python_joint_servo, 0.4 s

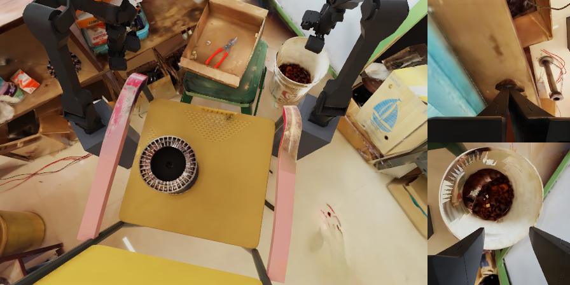R joints -68 112 59 -28 0 -70, 347 -444 34, 16 -2 -99, 88 -45 15, 45. L joints 39 116 58 -37 -22 61, 302 361 20, 6 39 -92, -99 -11 -11, 0. Camera -294 -11 903, 25 -1 -97, -3 -100 0
right.servo_j([-1.193, 1.946, 1.023, -0.489, 0.002, -1.229])
right.gripper.move(0.045)
left.servo_j([0.684, 2.024, 1.012, -0.644, -0.391, 1.065])
left.gripper.move(0.000)

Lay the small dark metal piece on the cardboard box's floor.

left.servo_j([0.670, 2.042, 1.034, -0.656, -0.380, 1.048])
